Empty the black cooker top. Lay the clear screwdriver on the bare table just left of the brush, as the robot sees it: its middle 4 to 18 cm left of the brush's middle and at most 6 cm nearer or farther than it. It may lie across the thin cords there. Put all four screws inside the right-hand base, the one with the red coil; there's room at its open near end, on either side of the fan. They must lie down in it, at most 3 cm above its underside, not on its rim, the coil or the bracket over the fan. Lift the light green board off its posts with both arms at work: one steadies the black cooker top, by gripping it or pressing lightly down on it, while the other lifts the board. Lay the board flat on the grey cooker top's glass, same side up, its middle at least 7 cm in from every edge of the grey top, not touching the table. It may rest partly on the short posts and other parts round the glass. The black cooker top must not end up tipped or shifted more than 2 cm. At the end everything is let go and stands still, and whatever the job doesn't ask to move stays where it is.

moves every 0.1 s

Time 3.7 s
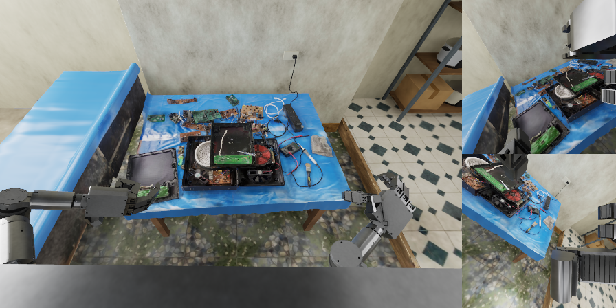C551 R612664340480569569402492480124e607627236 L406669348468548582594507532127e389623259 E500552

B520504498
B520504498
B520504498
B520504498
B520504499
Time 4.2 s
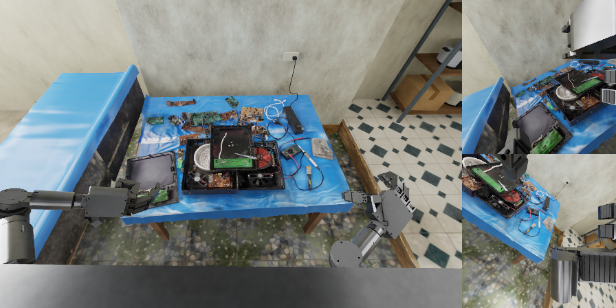C552 R610666335481569569402492480124e605629231 L404670344469548582594507532127e387625255 E500552

B520504498
B520504498
B520504498
B520504498
B520504499
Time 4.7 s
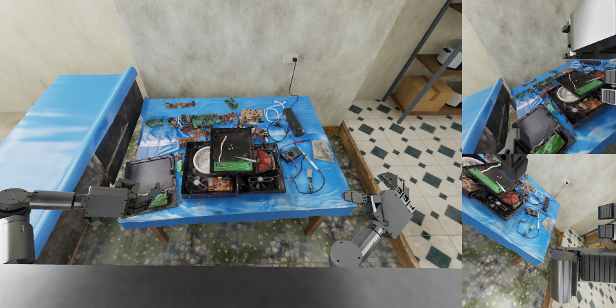C552 R612668336481569570402492481124e607631233 L406672346469548582595507532127e389627257 E500552

B520504498
B520504498
B520504498
B520504498
B520504498
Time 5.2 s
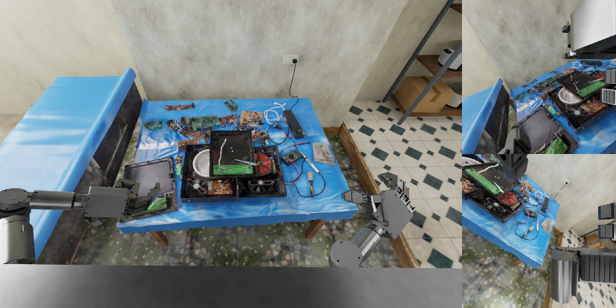C551 R611661341480569569402492480124e607624237 L406665350469548582594507532127e389620261 E500552

B520504498
B520504498
B520504499
B520504499
B520504498
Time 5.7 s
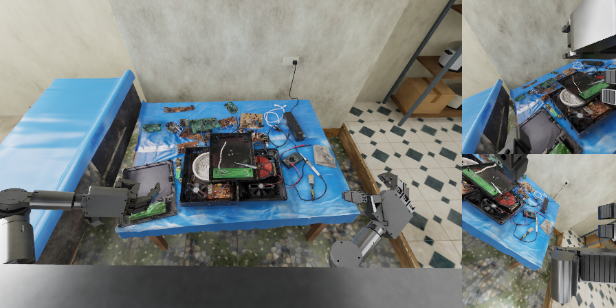C551 R614668339481569569402492480124e609631236 L408672349469548582594507532127e391627259 E500552

B520504498
B520504498
B520504498
B520504498
B520504498
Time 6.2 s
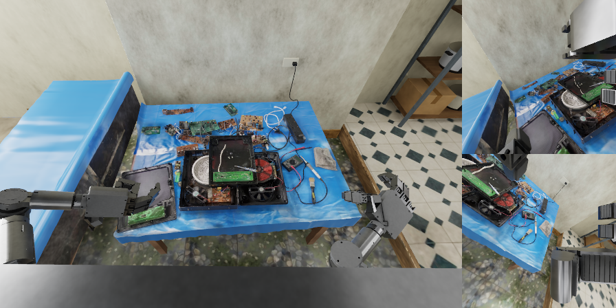C552 R614667339480569569402492480124e610630235 L409671347468548582594507532127e392626257 E500552

B520504498
B520505498
B520505498
B520504498
B520504499
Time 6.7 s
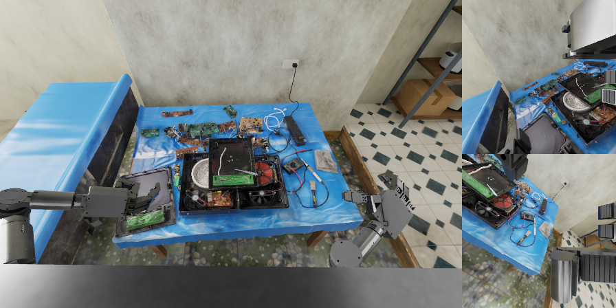C552 R611667339480569569402492480124e606630235 L405671347468548582594507532127e389626257 E500552

B520504499
B520504498
B520504498
B520504498
B520504498
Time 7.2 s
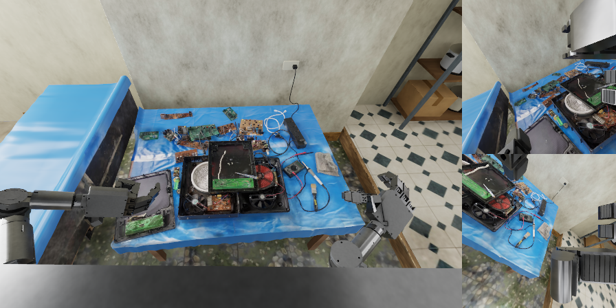C552 R609664341480569569402492480124e605627237 L403669349468548582594507533127e387623259 E500552

B520504498
B520504498
B520504498
B521504498
B521504498
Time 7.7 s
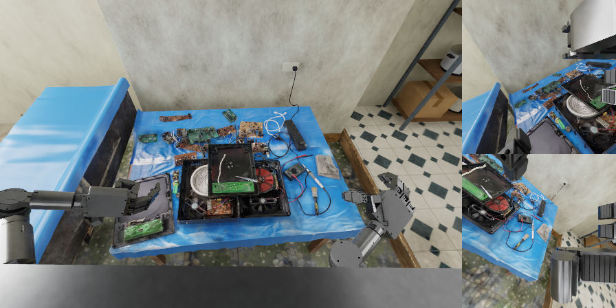C551 R616666338481569570402492481124e610629234 L411670349469548582595507531127e393625259 E500552

B521504498
B520504499
B520504499
B520504498
B520504498
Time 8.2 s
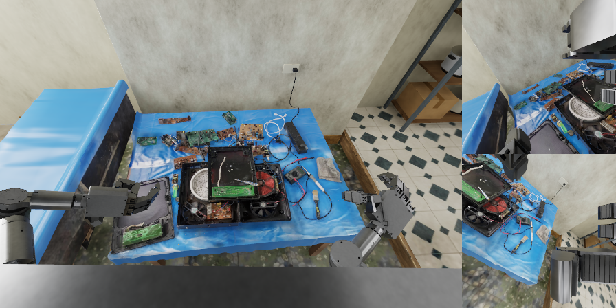C552 R610668337480569569402492480124e605631234 L405672346468548582594507532127e387627257 E500552

B520504498
B520504498
B520505498
B520505498
B520505498
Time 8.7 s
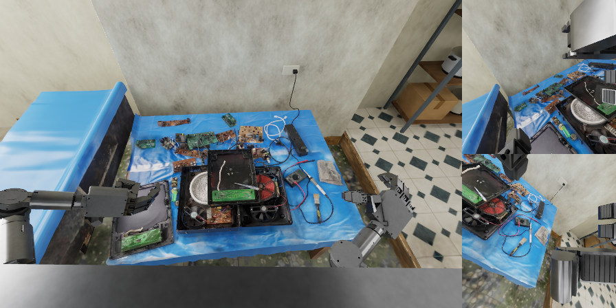C551 R609669337480569569402492480124e605632233 L404673345468548582594507532127e387628256 E500552

B520504498
B520504498
B520504498
B520504499
B520504499
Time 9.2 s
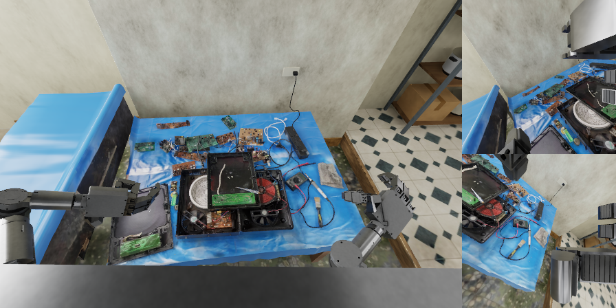C552 R610669335481569570402492481124e604632232 L405673346469548582595507531127e387628257 E500552

B520504498
B520504498
B520504498
B520504498
B520504498
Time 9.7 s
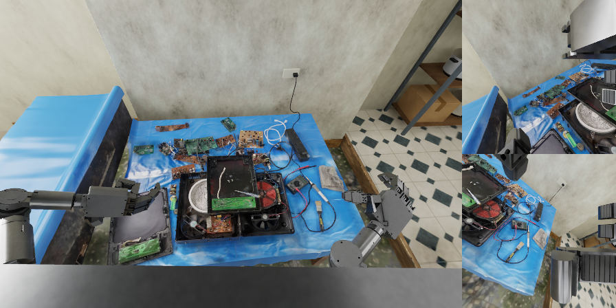C552 R614667339480569569402492479124e610629236 L408671346468548582594507533127e392625257 E500552

B520504498
B520504498
B520504498
B520504498
B520504498
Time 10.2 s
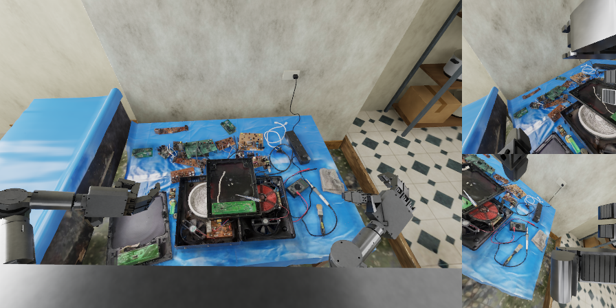C552 R609667339480569569402492480124e605630235 L404671347468548582594507533127e387626257 E500552

B520504498
B520504498
B520504499
B520504499
B520504498
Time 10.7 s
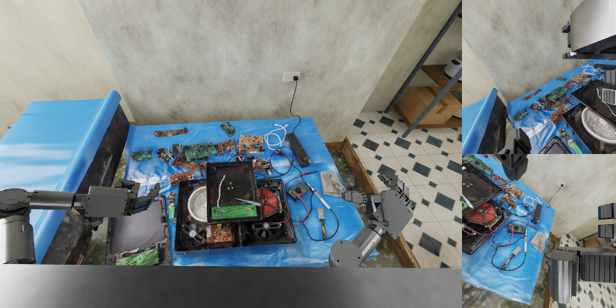C551 R610665339481569569402492481124e605628235 L405669349469548582595507532127e387624259 E500552

B520504498
B520505498
B520505498
B520505498
B520504498
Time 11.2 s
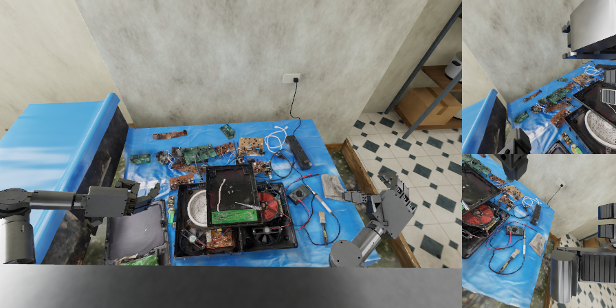C552 R613670338481569569402492481124e608633234 L408674348469548582595507532127e390629258 E500552

B520504498
B520504498
B520504498
B520504499
B520504499
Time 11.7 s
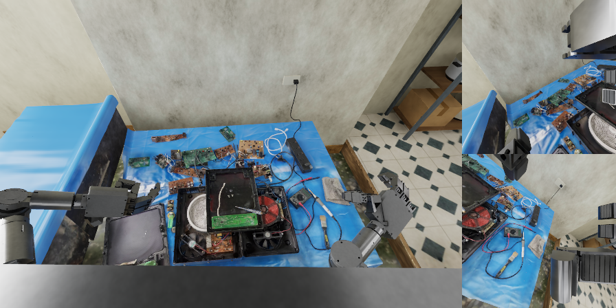C552 R613667339480569569402492480124e608630235 L407672347468548582594507532127e391626258 E500552

B520504498
B520504498
B520504498
B520504498
B520504498
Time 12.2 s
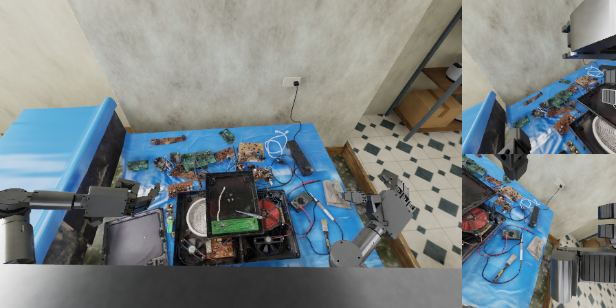C552 R610668337481569569402492481124e605631233 L404672347469548582595507532127e387627258 E500552

B520504498
B520504498
B520504498
B520504498
B520504498
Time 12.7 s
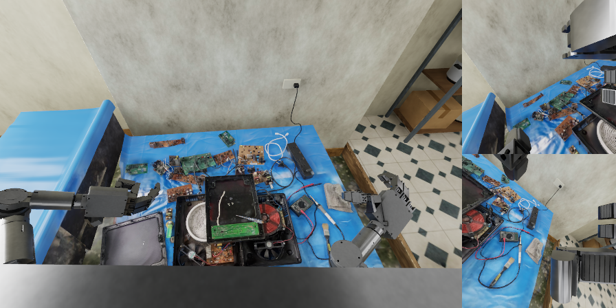C550 R607660342481569570402492482124e601623238 L402664353469548582595507531127e384619264 E500552

B520504498
B520505498
B520505498
B520505499
B520504499
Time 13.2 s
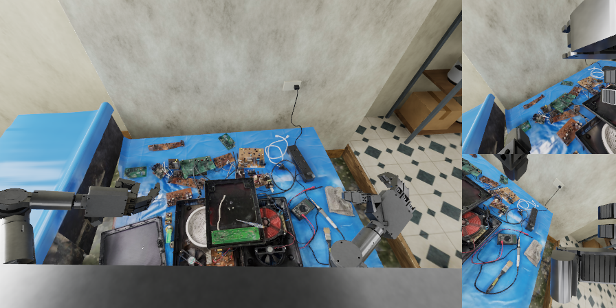C552 R612667339480569569402492480124e607630235 L406672347468548582594507532127e389626258 E500552

B520504498
B515503498
B510503499
B505502500
hold
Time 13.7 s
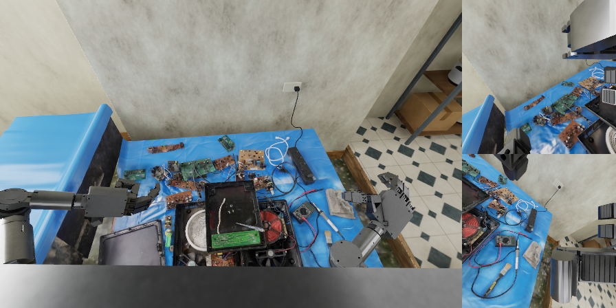C552 R608664339480569569403492479124e604627235 L402668345467548582594507533128e386623255 E500552

hold
hold
R495503500499498499460
R490506501498497497460
R488508501498496497472
R489507501498496497461
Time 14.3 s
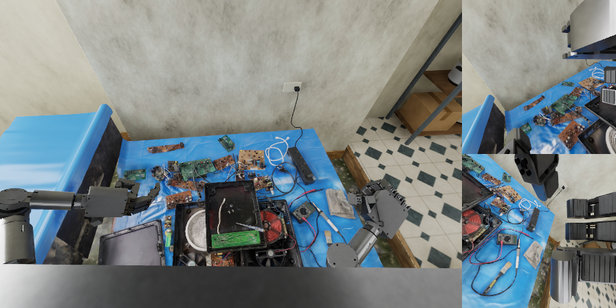C552 R604666339479572567403495475029e604627236 L402668345467548582594507533128e386623255 E500552

R488507501497496497518
R488507501497496497505
R488507500498496497500
R488507500498497497500
R488507501498497497500
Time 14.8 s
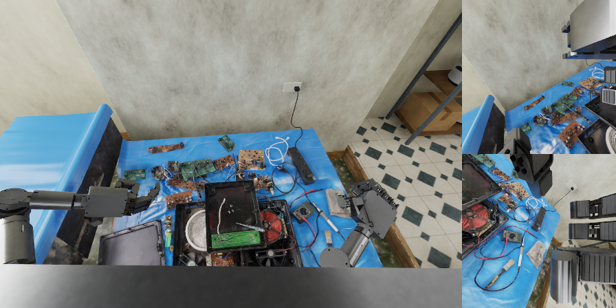C552 R598670339479576562405499469038e602627237 L402668345467548582594507533128e386623255 E500552

R488507501498496498500
R488507501497496498500
R488507501497496497500
R488507501498496497500
R488507501498496497500
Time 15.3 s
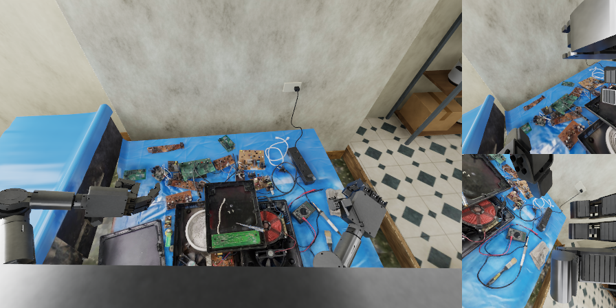C552 R592674339478579557408502462038e601627238 L402668345467548582594507533128e386623255 E500552

R488507501498496497500
R488507500498496497500
R488507501498496497500
R488507501497496497500
R488507501497496497500
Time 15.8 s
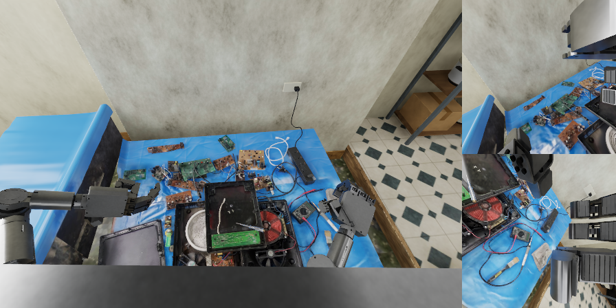C552 R586678340479583551411505455038e599627240 L402668345467548582594507533128e386623255 E500552

R488507501498496497500
R488507501498497497500
R488506501498497498500
R488506501498496498500
R488507500497496497500
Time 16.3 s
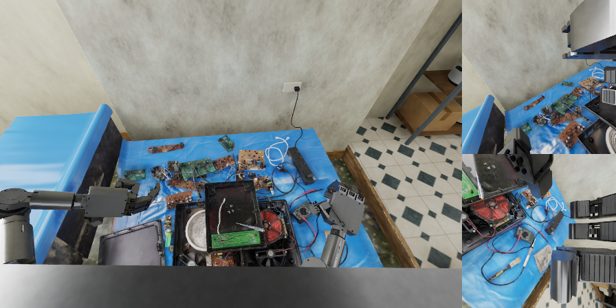C552 R579682340480586547414508449038e596627242 L402668345467548582594507533128e386623255 E500552

R488507501497496497500
R488507501498496497500
R488507501498496497500
R488507501498496497500
R488507501498496497500
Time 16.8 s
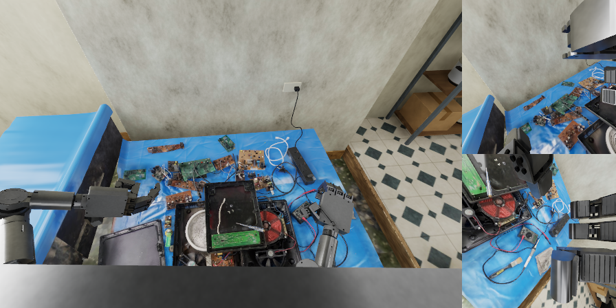C552 R573686340482589541419510442038e594627244 L402668345467548582594507533128e386623255 E500552

R488507501498496497500
R487507501498496497500
R488507501497496497500
R488507501497496497500
R488507501498496497500
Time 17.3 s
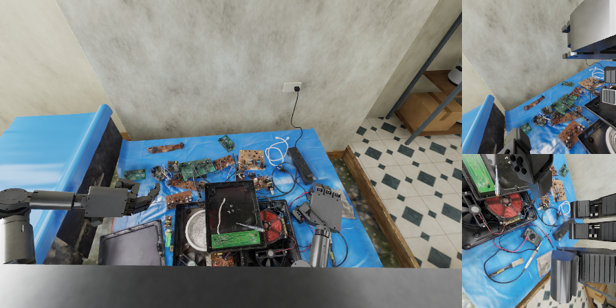C552 R567690341484592536424512436038e590626247 L402668345467548582594507533128e386623255 E500552

R488507500498497498500
R488506501498497498500
R488507501498496497500
R487507501498496497500
R487506501497496497500
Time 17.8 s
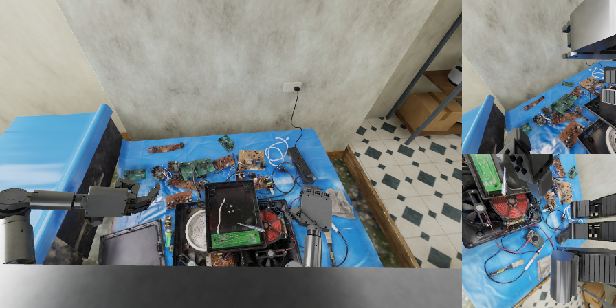C552 R561694341487594531429513430038e586625250 L402668345467548582594507533128e386623255 E500552

R487506501497496497500
R488507501498496497500
R488507501498496497500
R488506501498496497500
R488507501498496498500
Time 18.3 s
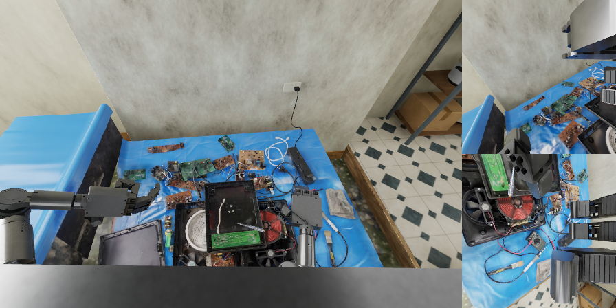C552 R554697341490596526435513425038e581623254 L402668345467548582594507533128e386623255 E500552

R488507501498496497500
R487506501497496497500
R487506501497497497500
R487507501498497497500e484493510
R487506501498496497500e491501505
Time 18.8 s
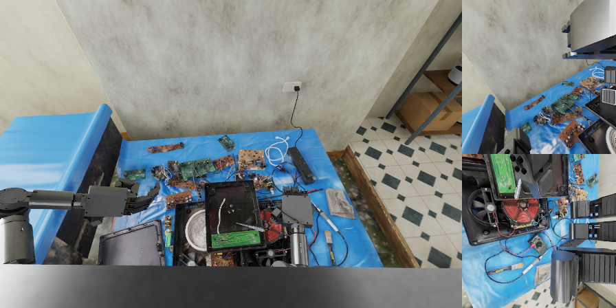C552 R548700341493598521441513420038e573619260 L402668345467548581594508534128e386623255 E500552

R488508501498496498500
R488508501498496497500
R488509501498496497500
R488508501498496497500
R488508501497496497500
